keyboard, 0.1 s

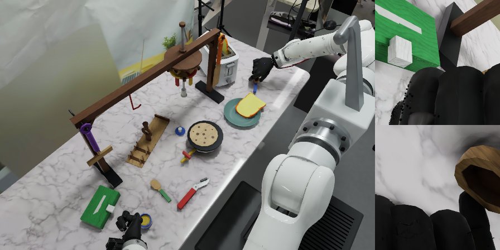R 366 1022 1055, -2 99 -17, 97 -1 -22, 28, tips 16 -133 209, 30 -157 194, 12 -122 113, 25 -126 115, 25 -115 98. L -263 952 272, -90 41 18, 29 24 93, 89, tips -53 110 197, -49 225 197, -8 130 109, -4 126 98, 9 126 85. Camera 1052, 0 81 59, 100 0 0

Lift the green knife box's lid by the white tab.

R> d3 r8 s8 x28 L> a4 f1 w1 k1 q2 j1 z3
